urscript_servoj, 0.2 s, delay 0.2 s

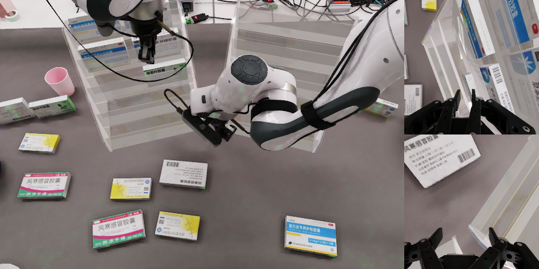R joints 16 44 33 -107 -55 158 -54, 451 16 55, 22 27 -94, 58 74 34, 88. L joints -56 18 19 -101 8 122 -128, 543 156 265, 19 13 -97, 98 -8 18, 26. Camera -23 2 799, 52 3 -86, 0 -100 -4
servoj([0.2803, 0.7640, 0.5744, -1.8662, -0.9577, 2.7521, -0.9488]) # right
rq_move(1) # right
servoj([-0.9692, 0.3151, 0.3393, -1.7657, 0.1396, 2.1245, -2.2310]) # left
rq_move(180) # left

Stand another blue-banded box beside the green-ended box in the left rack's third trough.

servoj([0.2845, 0.7883, 0.5718, -1.8530, -0.9552, 2.7507, -0.9548]) # right
rq_move(0) # right
servoj([-0.9192, 0.0831, 0.3488, -2.0595, 0.2158, 2.2029, -1.8252]) # left
rq_move(181) # left
